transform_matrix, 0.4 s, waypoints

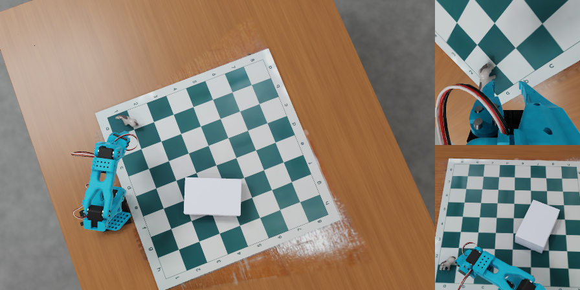R 76 148 79, 16 25 -96, -63 -72 -29, 32. Camera 218 -160 1498, 6 16 -99, 95 -32 0
matrix: 0.756 -0.633 0.164 0.076 -0.653 -0.716 0.246 0.148 -0.038 -0.293 -0.955 0.079; gripper: 0.032

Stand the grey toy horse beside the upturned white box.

matrix: 0.756 -0.651 0.068 0.101 -0.654 -0.755 0.052 0.201 0.017 -0.083 -0.996 0.073; gripper: 0.033
